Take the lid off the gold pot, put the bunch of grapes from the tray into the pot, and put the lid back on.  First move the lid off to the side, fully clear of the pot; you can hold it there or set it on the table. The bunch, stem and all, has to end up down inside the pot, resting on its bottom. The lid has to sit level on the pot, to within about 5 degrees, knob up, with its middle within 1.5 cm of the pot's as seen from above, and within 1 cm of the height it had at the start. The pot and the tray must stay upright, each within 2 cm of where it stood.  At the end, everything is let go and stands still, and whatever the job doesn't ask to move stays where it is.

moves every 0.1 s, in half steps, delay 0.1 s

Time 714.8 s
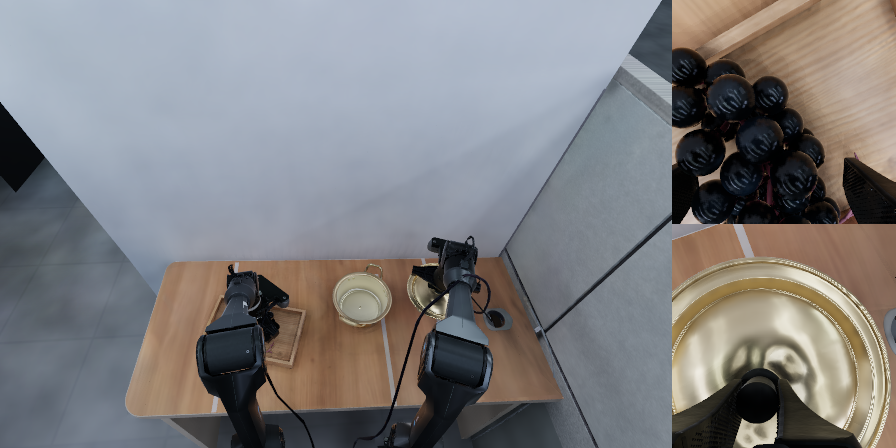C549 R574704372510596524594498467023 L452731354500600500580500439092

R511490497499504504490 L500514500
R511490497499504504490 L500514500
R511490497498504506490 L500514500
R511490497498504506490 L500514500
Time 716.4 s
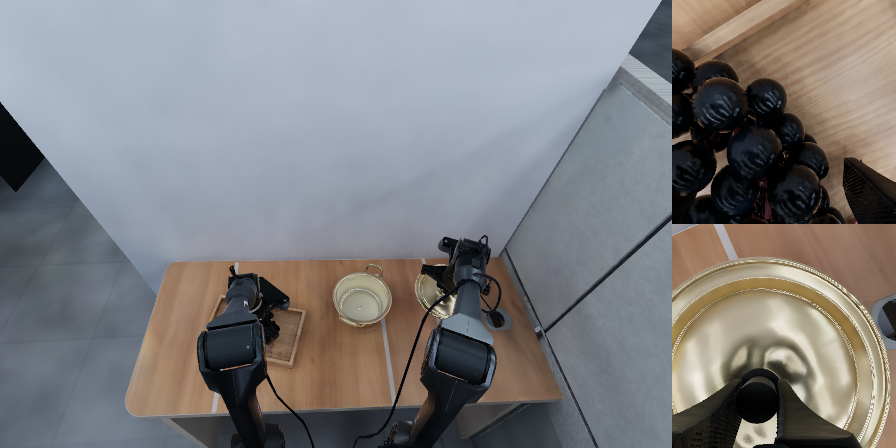C549 R578703371508597522593500463023 L452733354499600499579500438092

L500500500500500500460
L500500500500500500460
L500500500500500500460
L500500500500500500460
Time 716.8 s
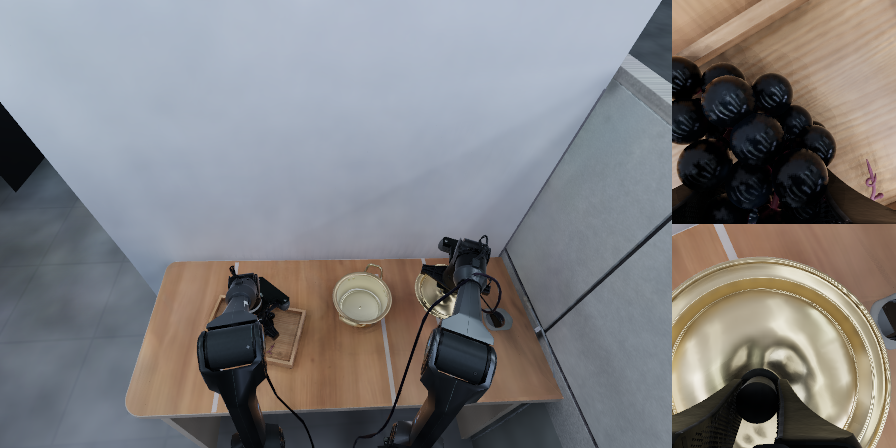C549 R578703371508597522593500463023 L452733354499600499578501438036

L502502501499500498465
L500502500499500498467
L500502500499498498467
L500502500499498498467
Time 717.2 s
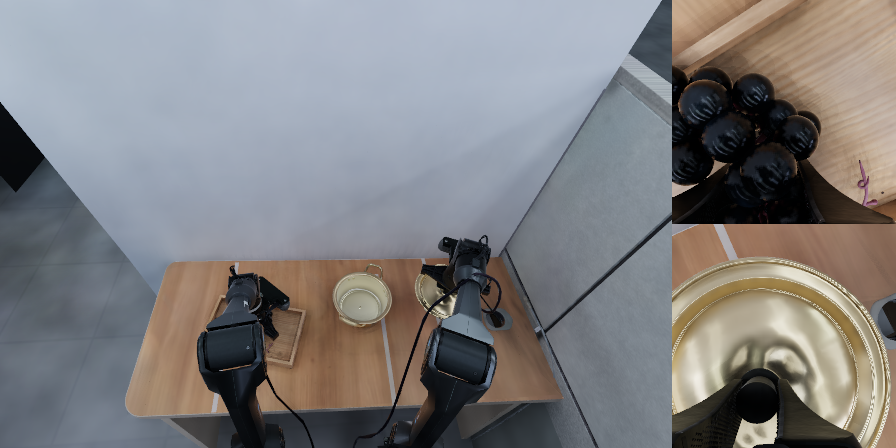C549 R578703371508597522593500463023 L452733354499600499578500437034

L500470500501498498490
L500438500502498499490
L505400504506496500490
L510370507511496499490
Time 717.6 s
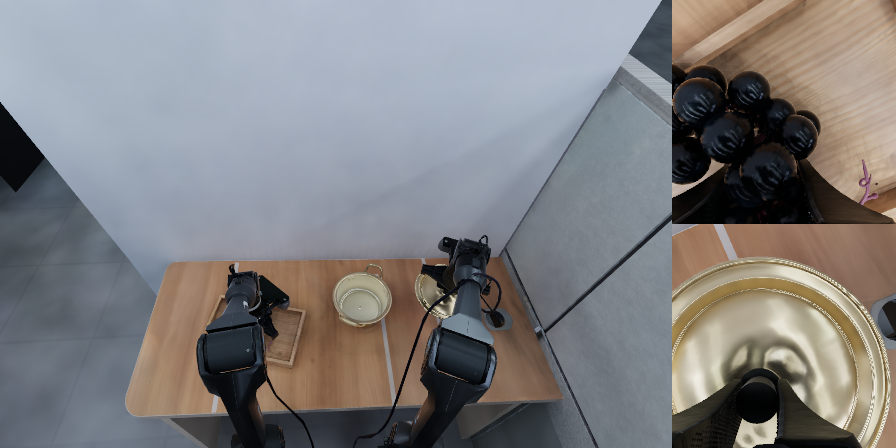C549 R578703371508597522593500463023 L452727354499600499577501437034

L537368515513494498490
L563378519514492496490
L581410522512492493490
L587434522513490491490
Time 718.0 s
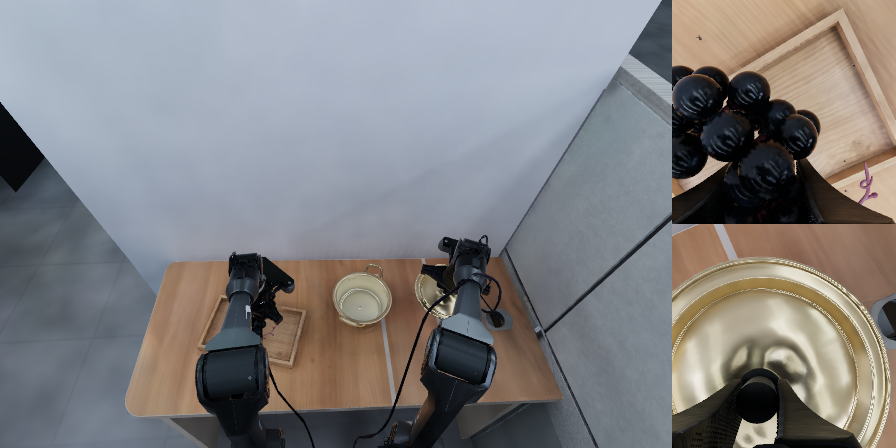C549 R578703371508597522593500463023 L459709357499600506578505437034

L583450522511490491490
L583456522511490491490
L584456525513490491490
L584458525513490491490
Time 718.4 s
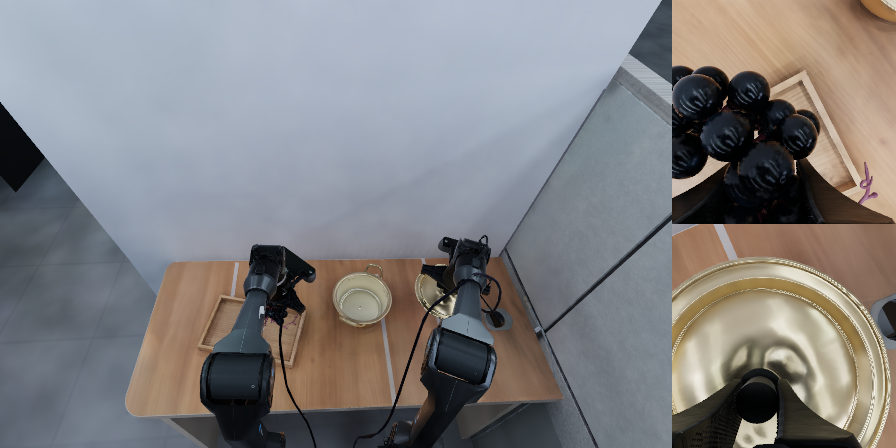C549 R578703371508597522593500463023 L473704361501599511580506440034

L582460524511490491490
L575464522511490493490
L565470521508490494490
L553474518506492493490
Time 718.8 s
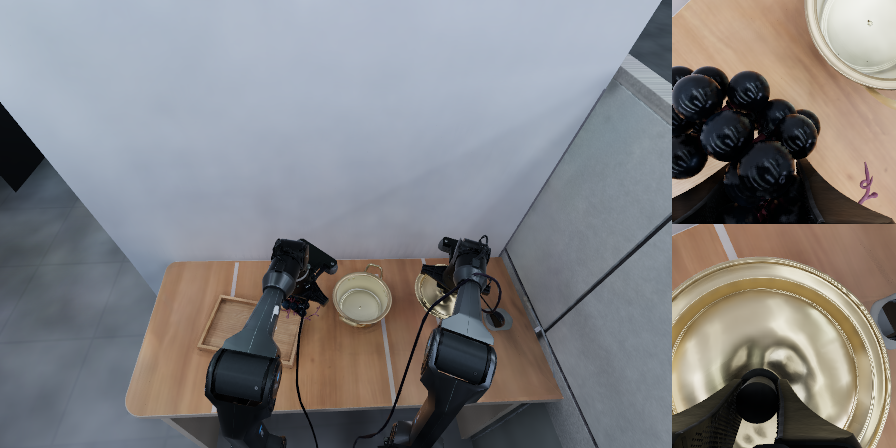C549 R578703371508597522593500463023 L486700364504599517582506442034

L534478512506492495490
L526480510505494497490
L524480509505494497490
L524480511505496497490
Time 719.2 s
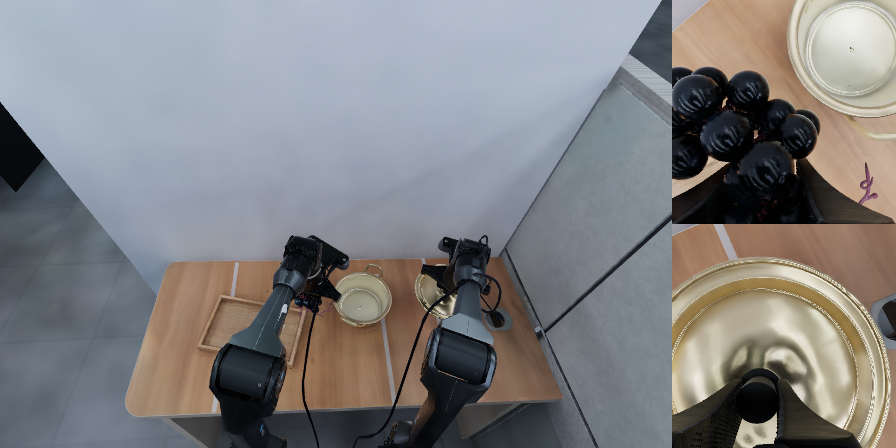C549 R578703371508597522593500463023 L492699366506598518583506444034

L520480510505496497490
L516482509505496497490
L516482509504494499490
L516480509504494499490
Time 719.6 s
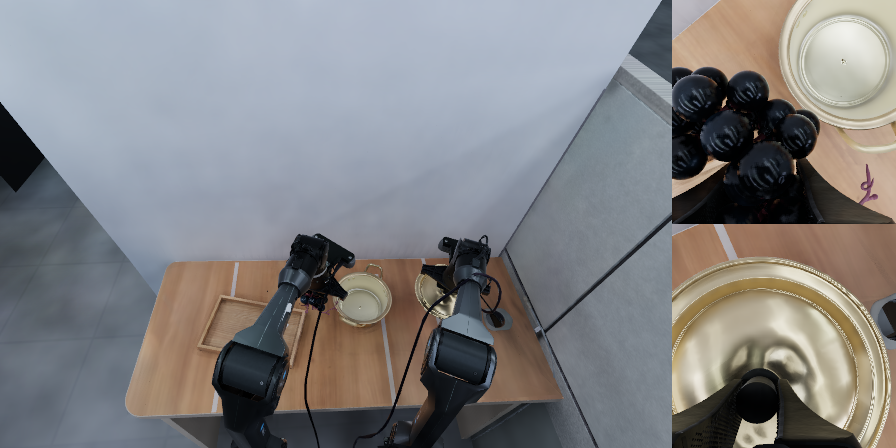C549 R578703371508597522593500463023 L495698367506598519583506445034

L514482508505496497490
L508484507
L503484505
L503484505
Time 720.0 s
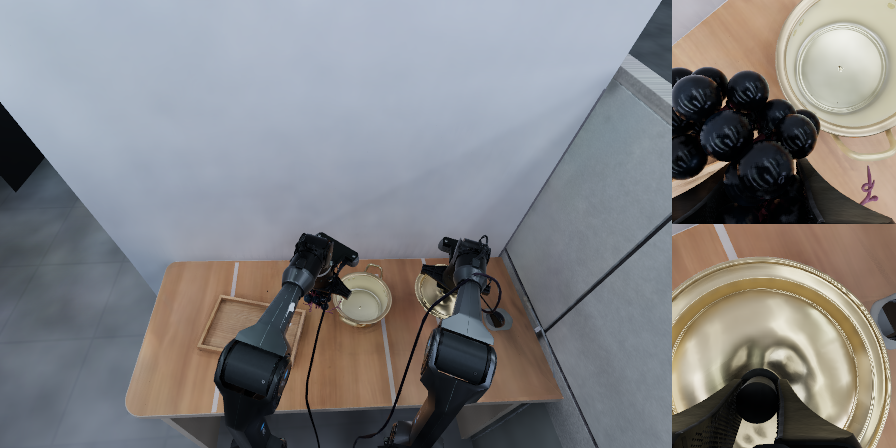C549 R578703371508597522593500463023 L496697367506598520583506445034

L503484505
L503486505
L501488504
L500492500
L500494500
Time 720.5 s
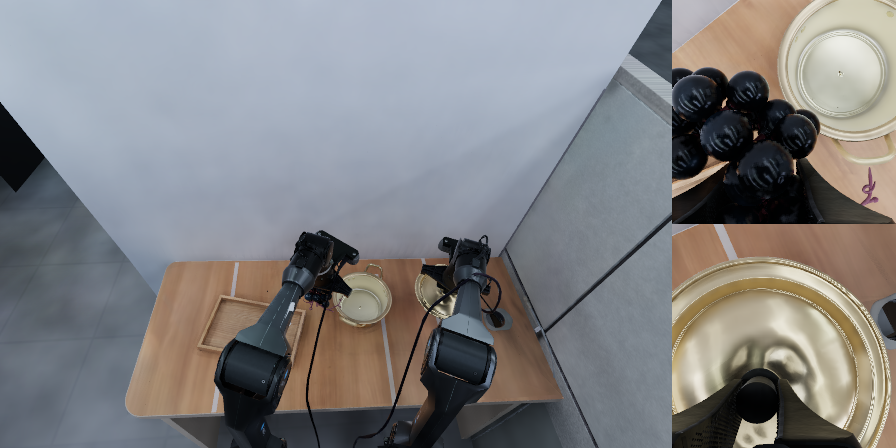C549 R578703371508597522593500463023 L496696368507597522584506446034

hold
hold
hold
hold
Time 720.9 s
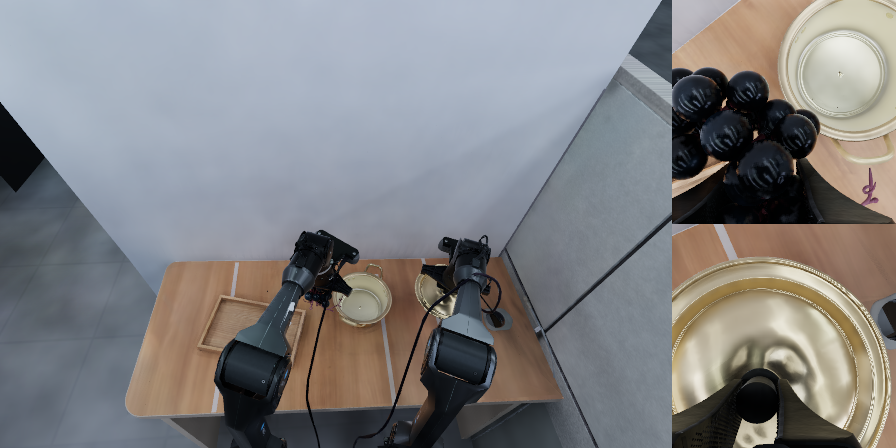C549 R578703371508597522593500463023 L496696368507597521584506446034

L529500507
L559502513501500496490
L557504511
L561508512500500494490
L570508517502500494490
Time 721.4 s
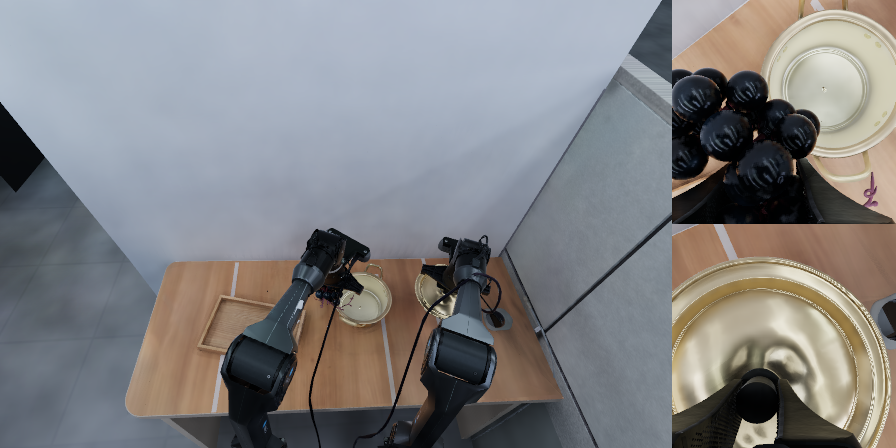C549 R578703371508597522593500463023 L505695370509597522584505446034

L582508520502500492490
L587514522502500492490
L587518524500500494490
L579520523
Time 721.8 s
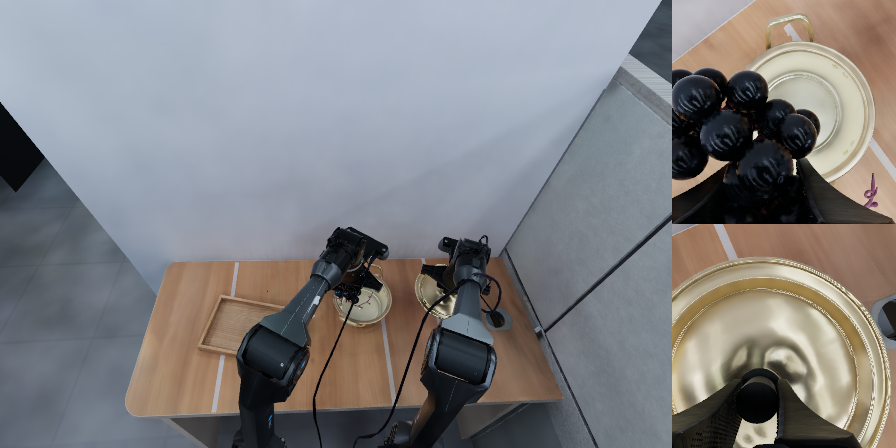C549 R578703371508597522593500463023 L519697372512597522584502446034

L559544518494498500490
L539568509486498504490
L522560504488498505490
L508568500485500508490
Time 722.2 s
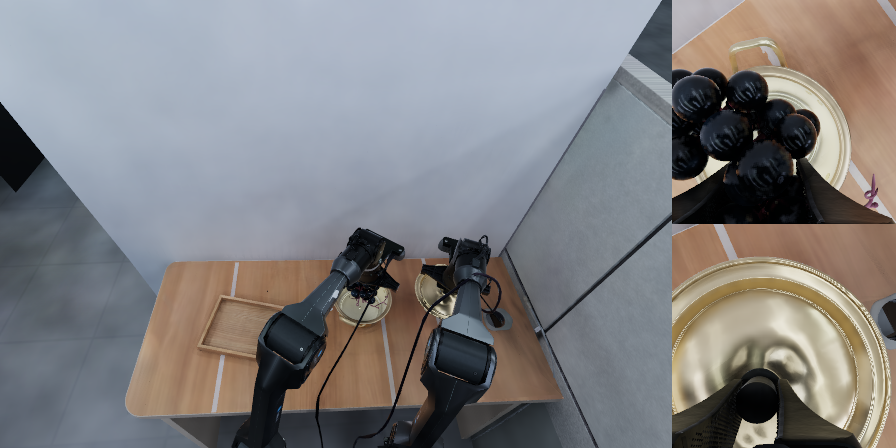C549 R578703371508597522593500463023 L527705374511598518584501446034

L504572499485500510490
L502580501483500509490
L501584498482500511490
L499558498488500507490
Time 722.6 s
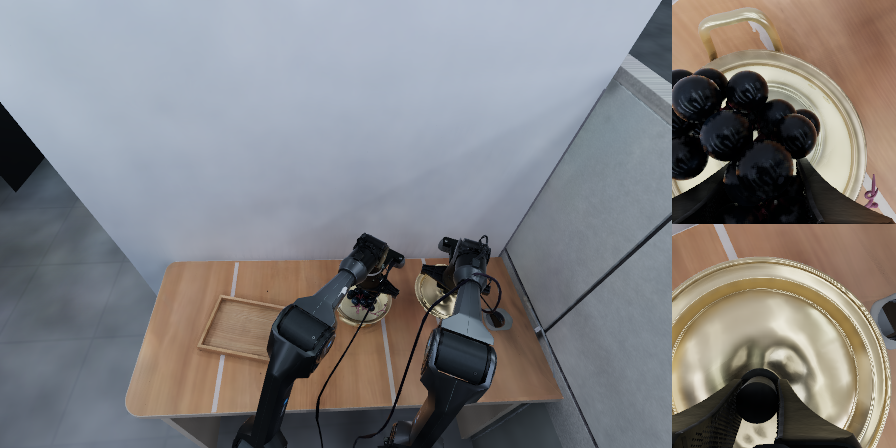C549 R578703371508597522593500463023 L527716374505599509584501446034

L499548498490500505490
L501544498492500506490
L501546498492500506490
L501538498493500504490
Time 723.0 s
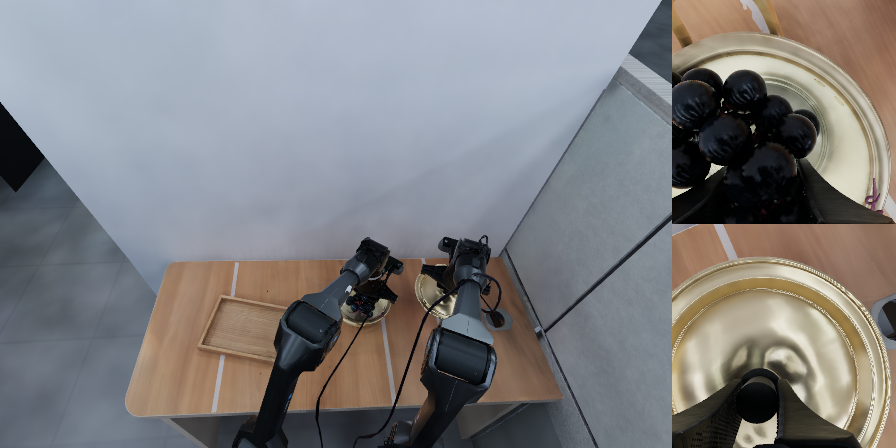C549 R578703371508597522593500463023 L527724374502600504584500446034

L501534498493502504490
L500530500495502503490
L498528499495502503490
L499526498495502503490
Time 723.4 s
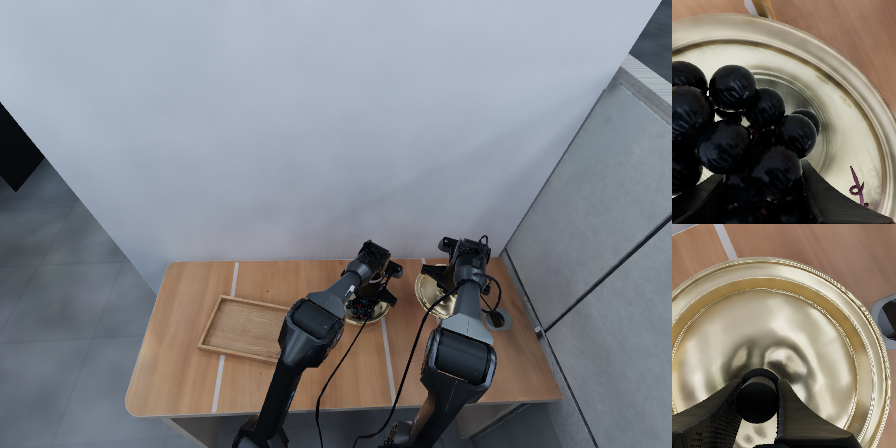C549 R578703371508597522593500463023 L527728374500600502584500446034

L498526499495502503490
L498526499495500503490
L498528499494500505490
L499522498
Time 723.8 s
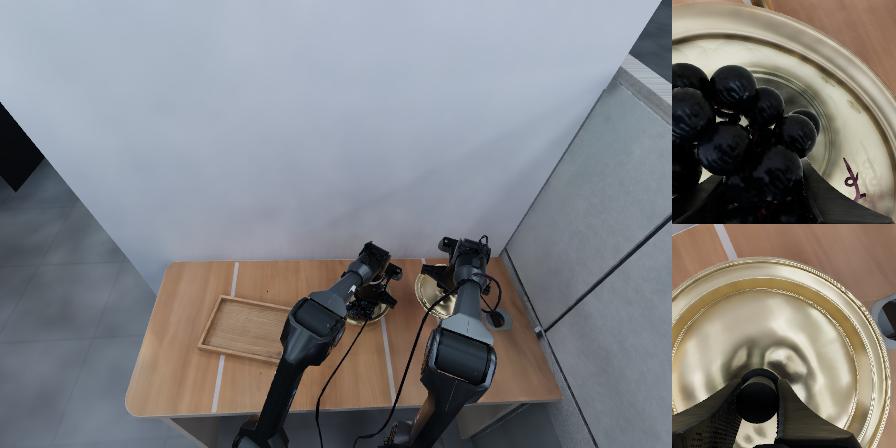C549 R578703371508597522593500463023 L527731374499600500584500446034

L499514498
L499510498
L499508498
L499508498
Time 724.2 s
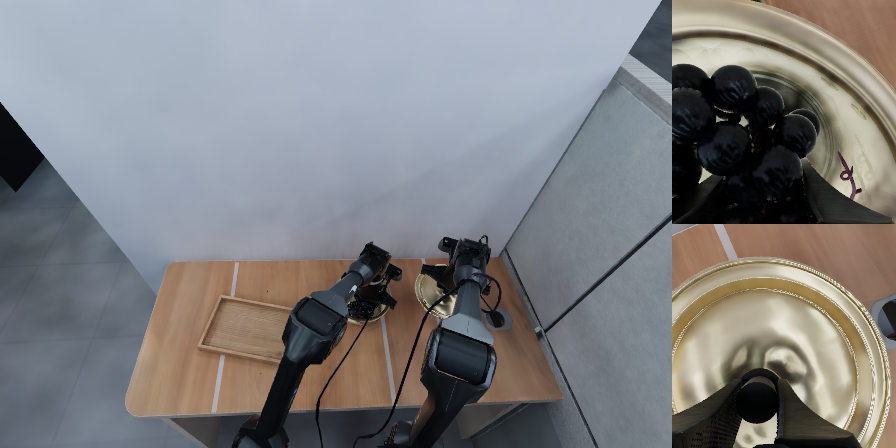C549 R578703371508597522593500463023 L527732374499600499585500447034

L499508498
L499506498
L499504498
L499502498
hold
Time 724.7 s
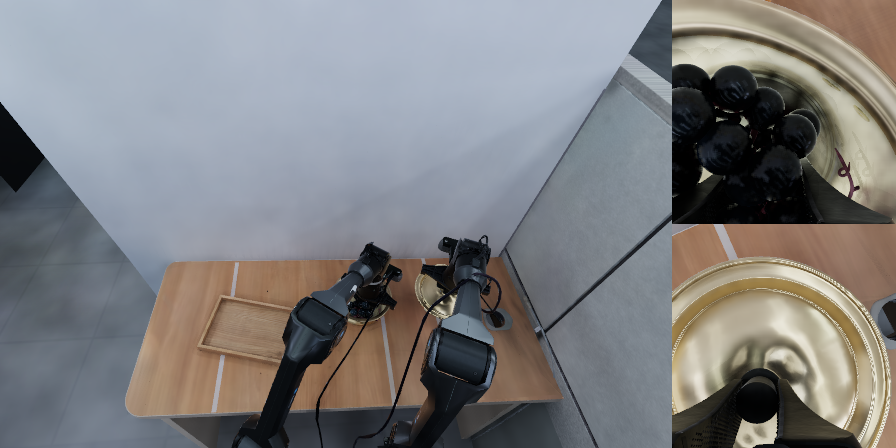C549 R578703371508597522593500463023 L527732374499600499585500447034

hold
hold
hold
hold
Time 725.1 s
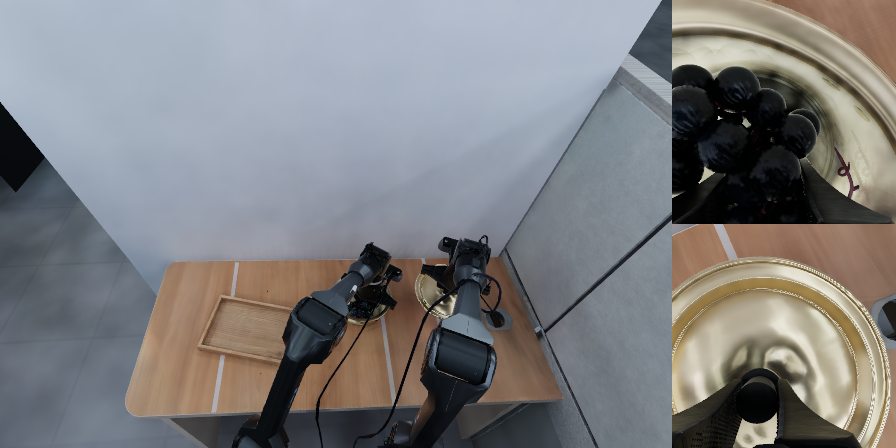C549 R578703371508597522593500463023 L527732374499600499585501447034

L499502498498502499540
L499502498500502500540
L501502498500500500533
L500502500500500500513
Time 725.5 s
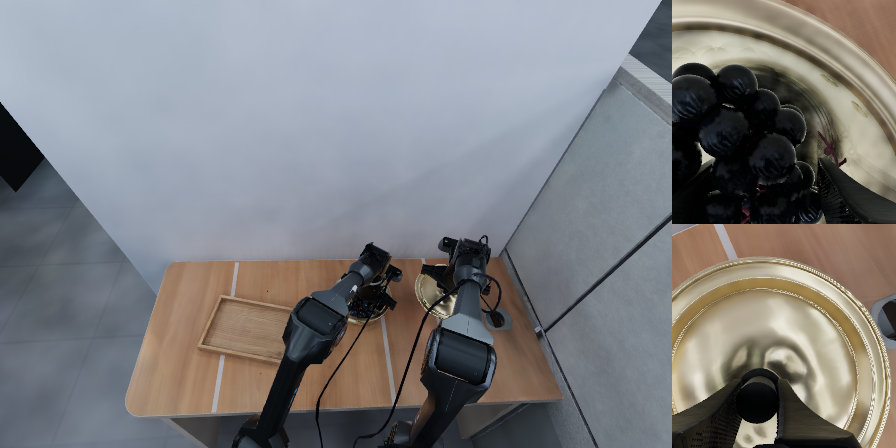C549 R578703371508597522593500463023 L527732374498600499584501446072

hold
hold
hold
hold
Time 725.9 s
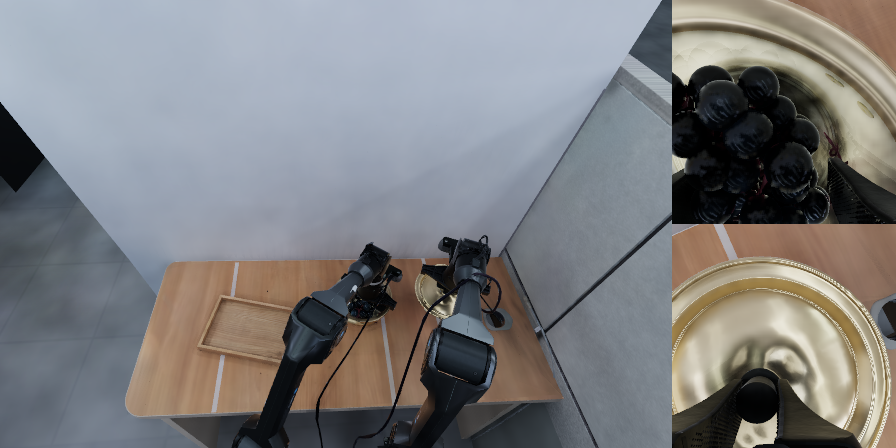C549 R578703371508597522593500463023 L527732374498600499584501446073

L500464500508500494500
L499426502515500490500
L492386498524500484500
L486360498530498482500
L473372492526496483500
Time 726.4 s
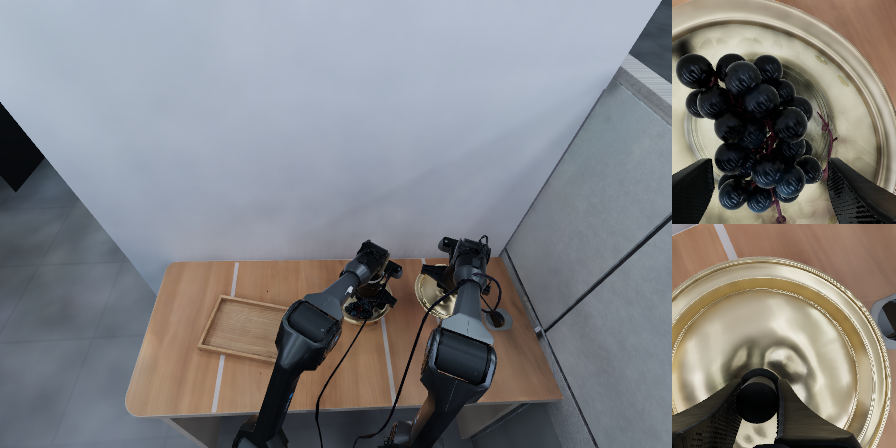C549 R578703371508597522593500463023 L526718372504600507584501446073

L466394488520494487500
L473438494513494491500
L483468501507496496500
L492488506
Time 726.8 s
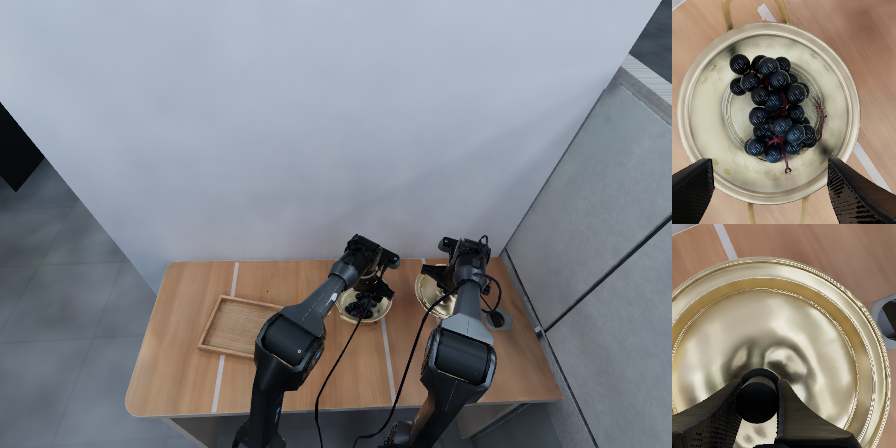C549 R578703371508597522593500463023 L522706370508599515585501447073

L496492507
L496492507
L496492507
L496494505
L496494505
L499496504
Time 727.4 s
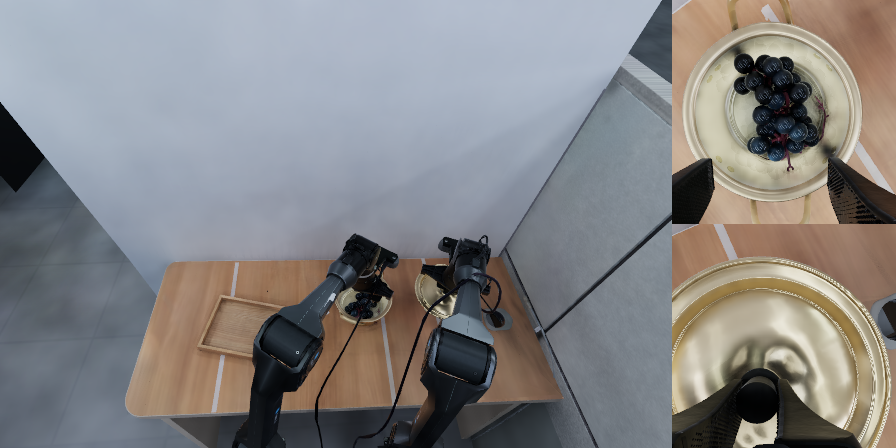C549 R578703371508597522593500463023 L522705370509598515585501448073

L501498502
hold
hold
hold
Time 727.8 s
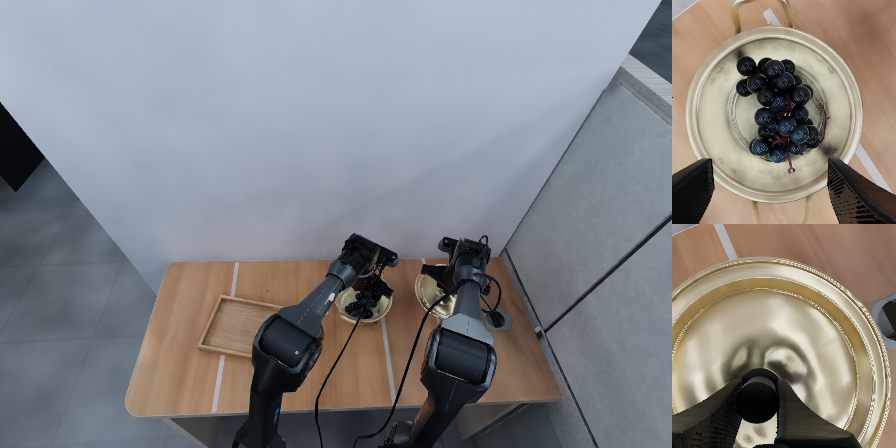C549 R578703371508597522593500463023 L522705370509598516586501448073

L471498491502492499500
L442496483507484498500
L446496486507484498500
R477500501500492500490 L439494486507480498500
R453500505500484500490 L432496484509478498500
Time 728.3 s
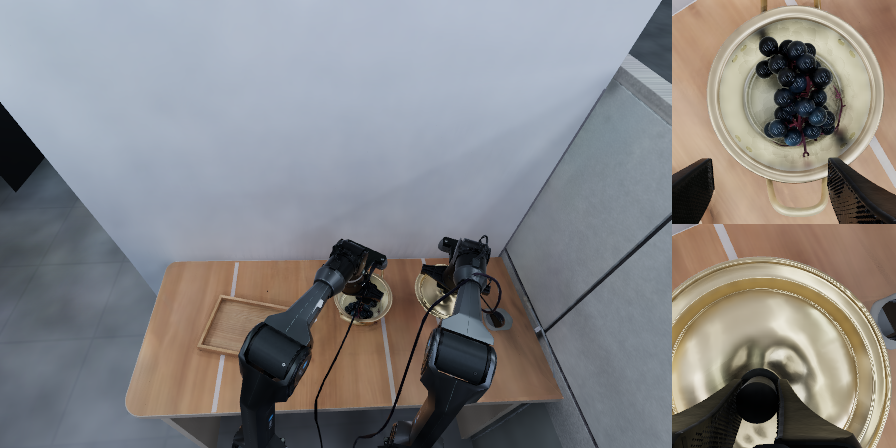C549 R578703371508597522593500463023 L513704368509598520589501455073

R436500506500480500490 L422496481509476497500
R417502507500476500490 L418496482511474497500
R410502507502474501490 L420494482511474497500
R406502508502472501490 L420494481511474497500
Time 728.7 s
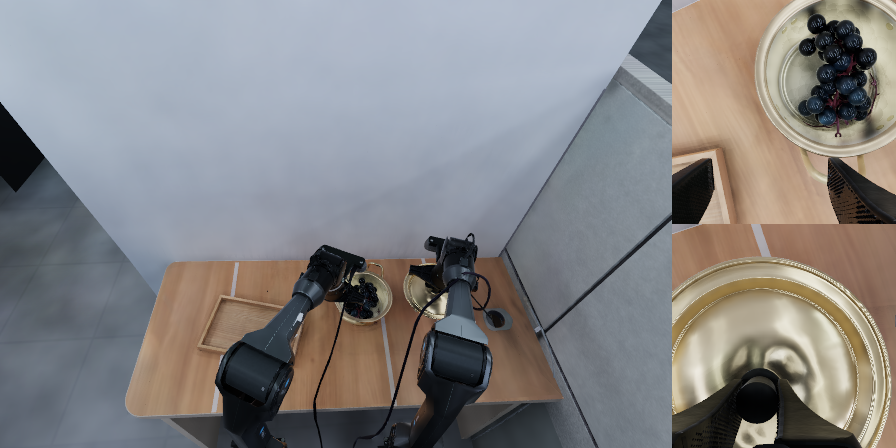C549 R566703372506597522597500475023 L500703364507596526594502467073

R436502506502480501490 L447496489507482498500
R434502505502480501490 L445496488507484498500
R427502508502478501490 L437496486507480498500
R412502507502474499490 L424496482509478498500
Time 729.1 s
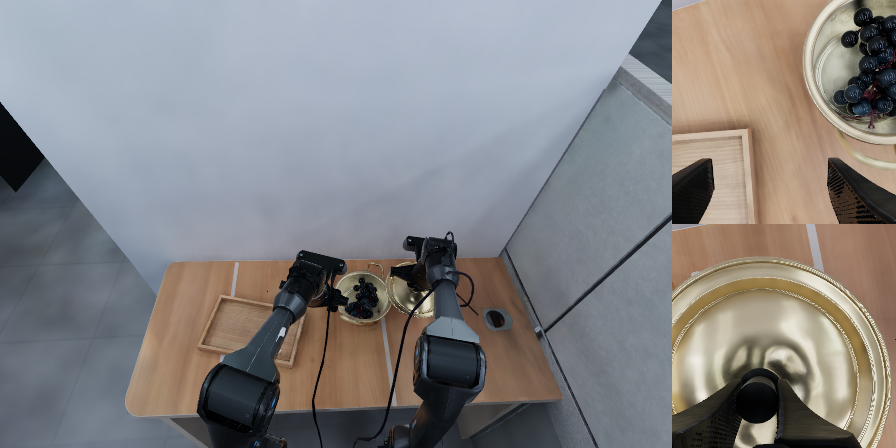C549 R555703373503597523599501486023 L490702361506595531597502478073

R434502505501480498490 L446498486506484500500
R434502503500480500490 L446498486506484500500
R427502506500480500490 L437496486509482498500
R415502506500476500490 L424496482509478498500
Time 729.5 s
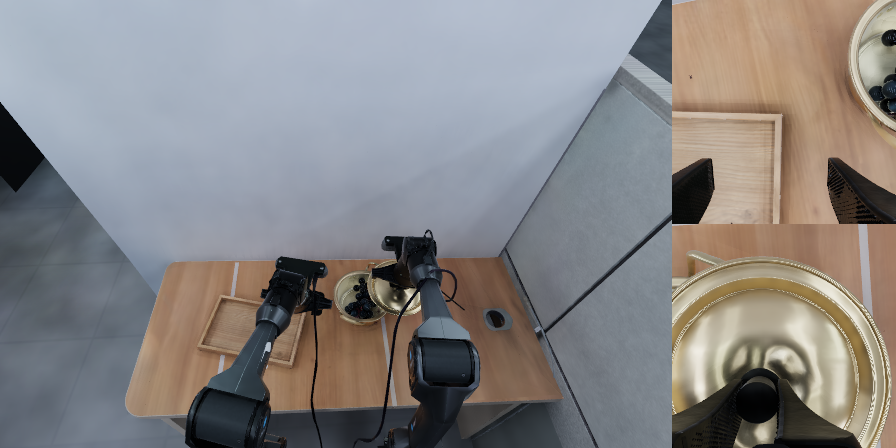C549 R544703374500597523600501499023 L479702358502594535599502489073

R436502506502482501490 L447496489507486498500
R438508507500482500490 L459498490505488497500
R431516509500480500490 L464498489505488497500
R419520512500476500490 L460498488505488497500
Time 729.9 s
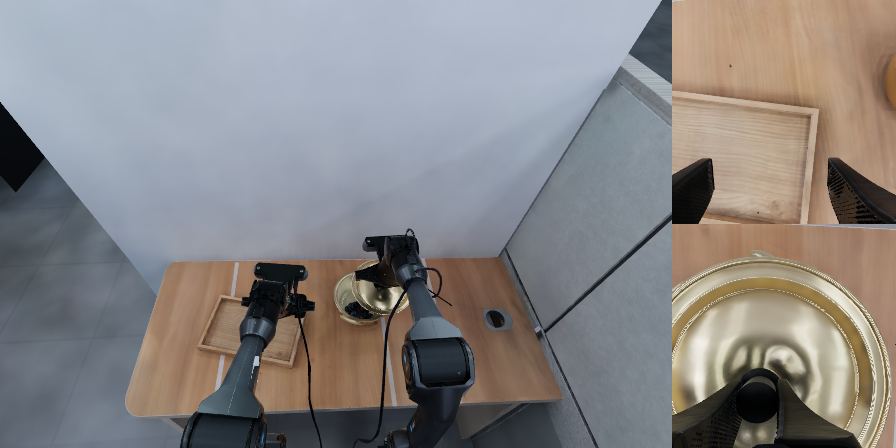C549 R533704374497597523599501510023 L470701356499592539600502498073

R436516510500482500490 L471498491505492497500
R462530508500490500490 L488500499
R481540507
R488548505
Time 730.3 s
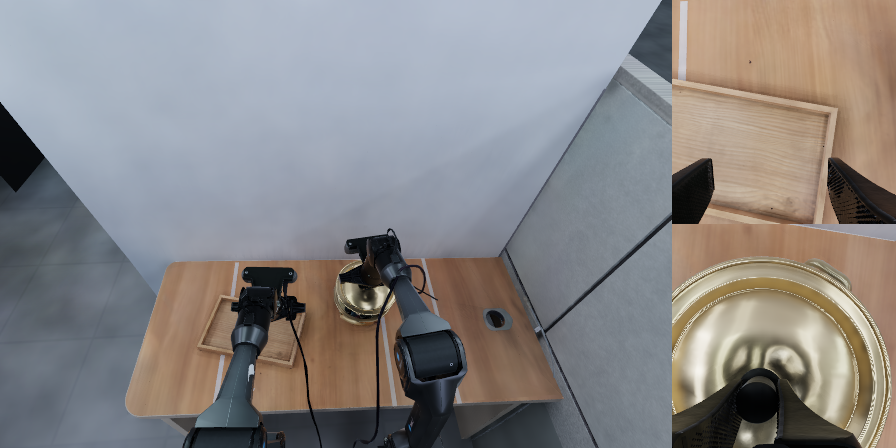C549 R525707376495597524598501518023 L466701355498591541600501501073

R490550499
R492542498498498499490
R494534498
R494530498
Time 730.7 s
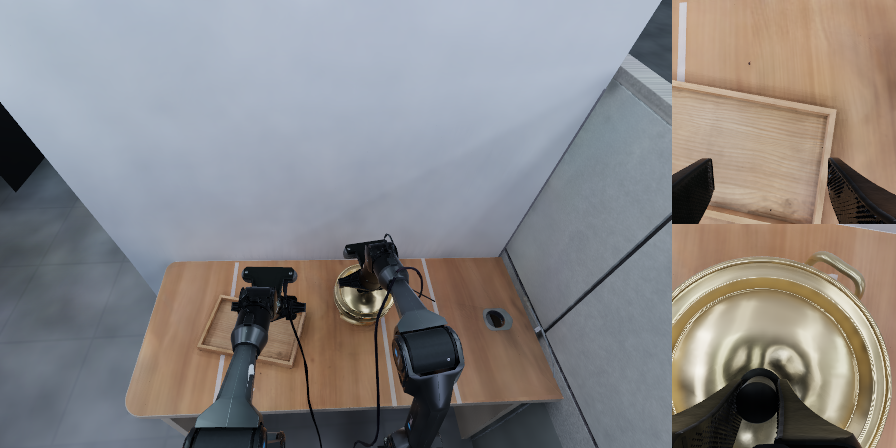C549 R525712376495597524598501518023 L466701355499591541600501501073

R494530498
R495530496
R495530496
R495528496
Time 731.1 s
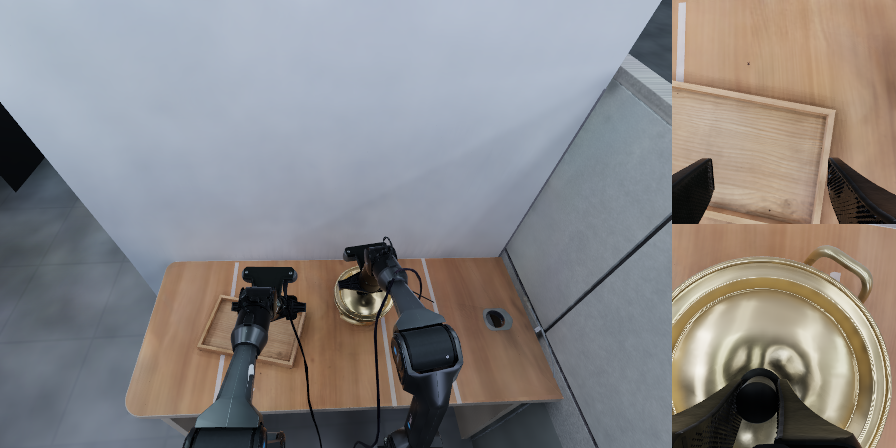C549 R525715376495597524598501518023 L466701355499591541600501501073

R495522496
R495516496
R495512496
R495512496
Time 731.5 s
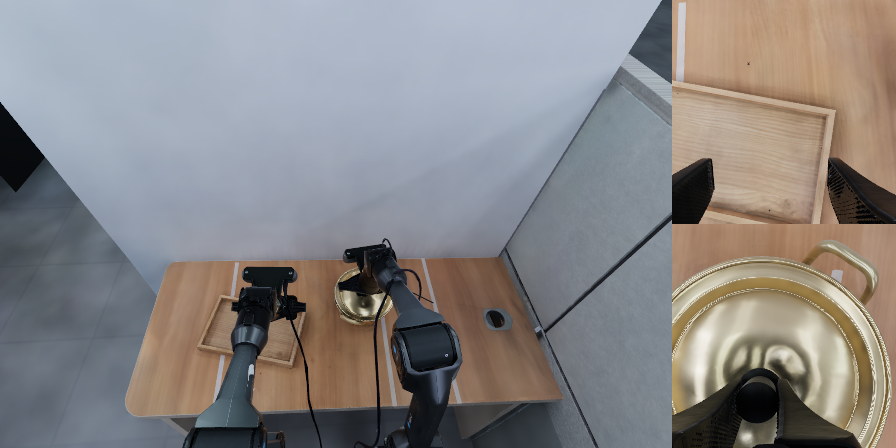C549 R524717376495597524598501519023 L466701355499591541600501501073

R495512496
R495512496
R497510497
R499508498
R499506498
R499506498
R499504498
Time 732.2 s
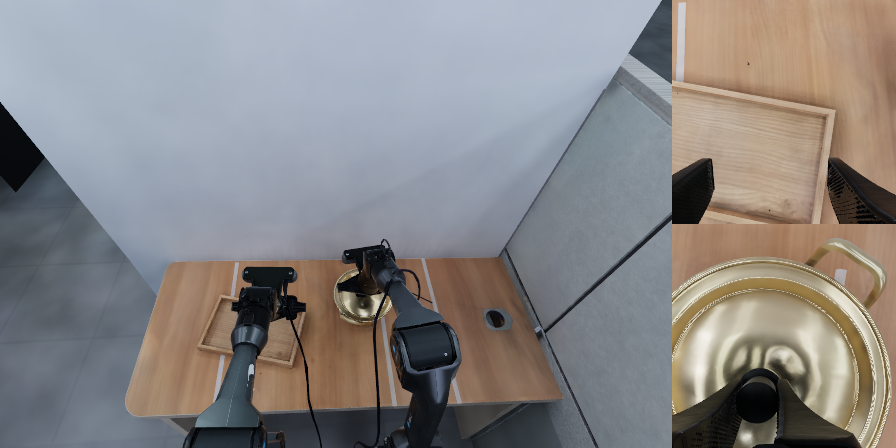C549 R524717376495597524598501519023 L466701355499591541600501501073

R501504498
R501504498
R502504499
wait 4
R501500498500500500540
R501500498500500500540
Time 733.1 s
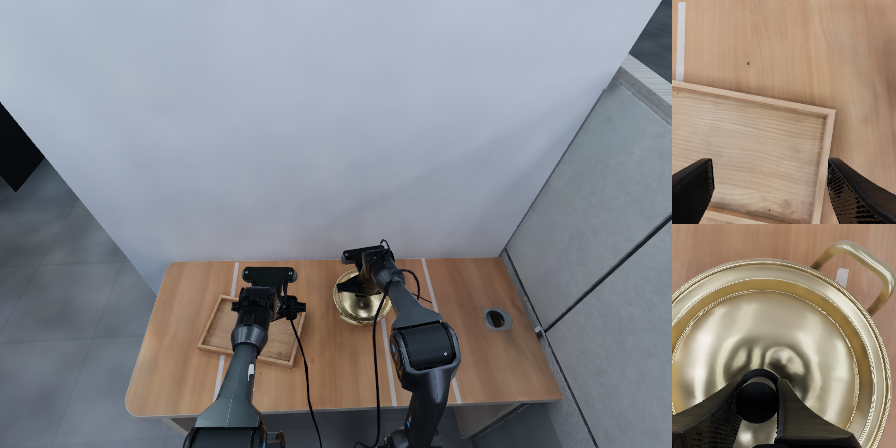C549 R524718376495597523598501519030 L466701355499591541600501501073

R500500500500500500532
R499494502502500501513
R499494502
R499494502
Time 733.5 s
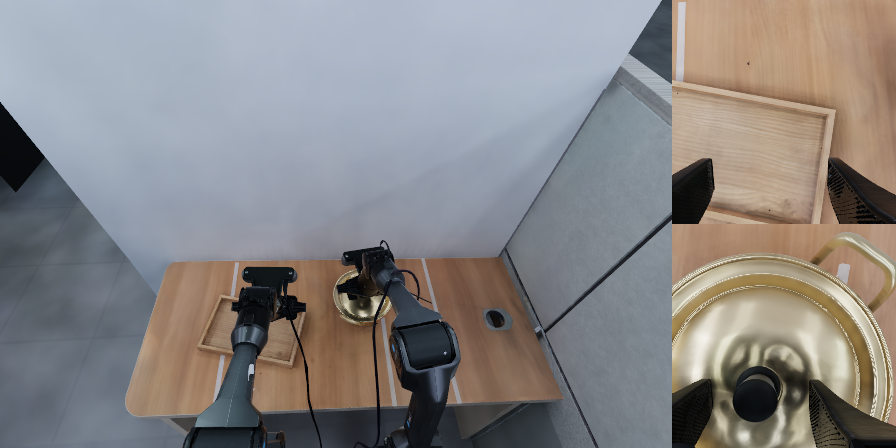C549 R524719375495597522598501519062 L466701355499591541600501501073

R499494502
R499496502
R501470496
R501446488
R504418480
R504398478
R504404478
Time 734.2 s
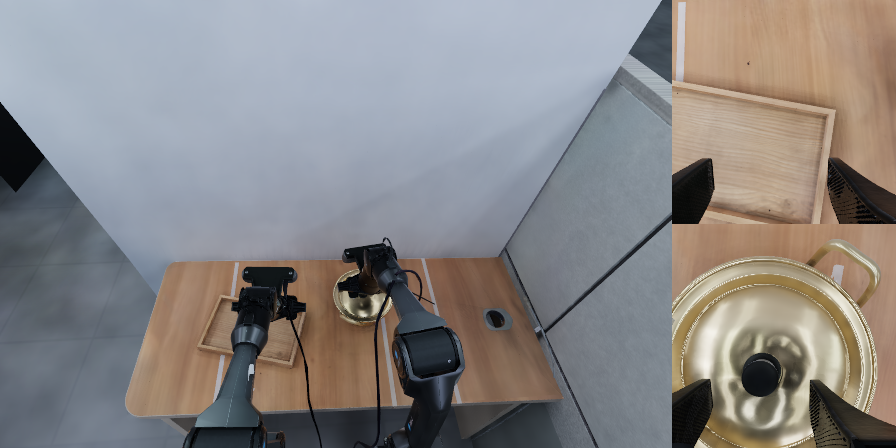C549 R524709373495597523598501519062 L466701355499591541600501501073

R504418478
R503448484
R501472490
R499484496
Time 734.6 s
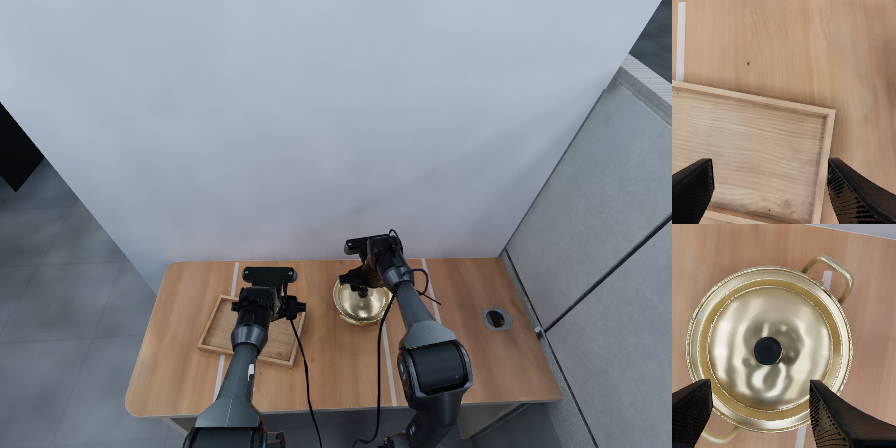C549 R525700371495597523598501519062 L466701355499591541600501501073

R499488498
R501488498
R500488500
R498490499
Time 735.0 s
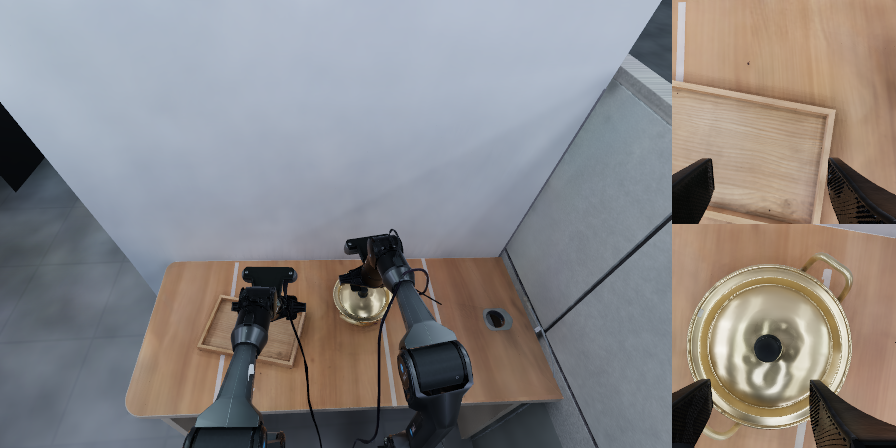C549 R525700371495597523598501519062 L466701355499591541600501501073

R498492499
hold
hold
hold
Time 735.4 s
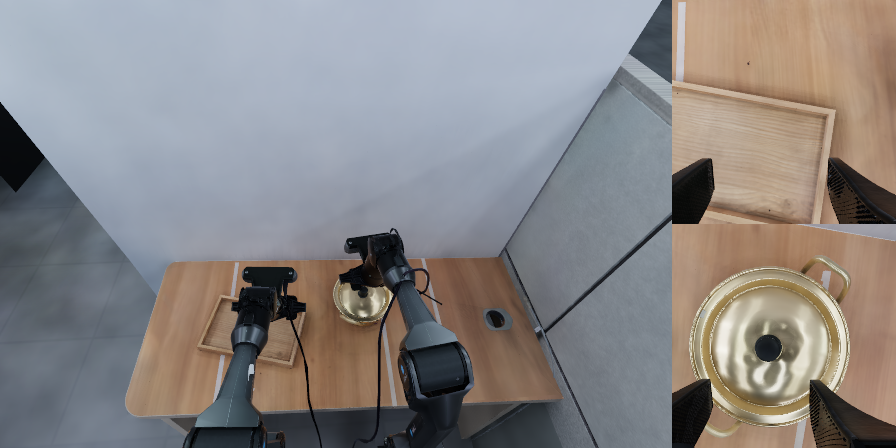C549 R525699371495597523598501519062 L466701355499591541600501501073

hold
hold
hold
hold
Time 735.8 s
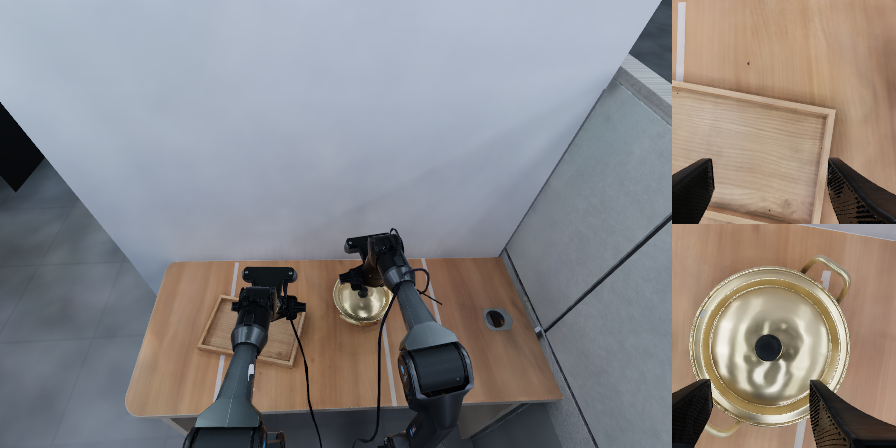C549 R525699371495597523598501519062 L466701355499591541600501501073

hold
hold
hold
hold
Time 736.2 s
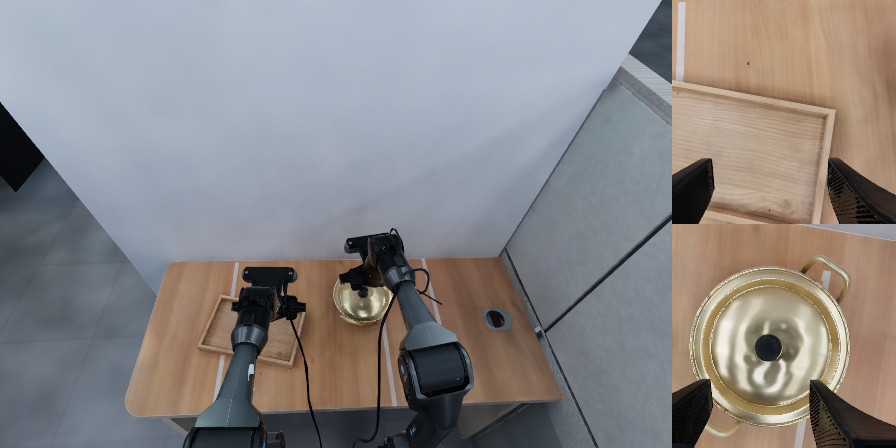C549 R525699371495597523598501519062 L466701355499591541600501501073

hold
hold
hold
hold
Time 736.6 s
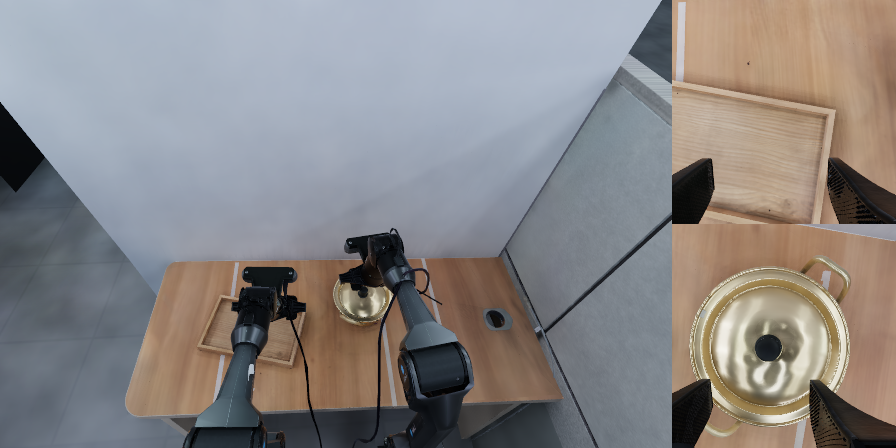C549 R525699371495597523598501519062 L466701355499591541600501501073

done
